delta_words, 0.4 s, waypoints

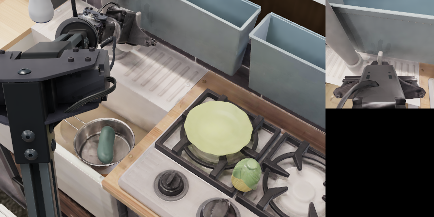R -46 526 566, 31 65 69, 90 2 -43, 10. Camera 594, 0 79 62, 100 0 0

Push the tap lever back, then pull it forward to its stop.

R left 11 near 12 ccw 2 tipright 2 close 10
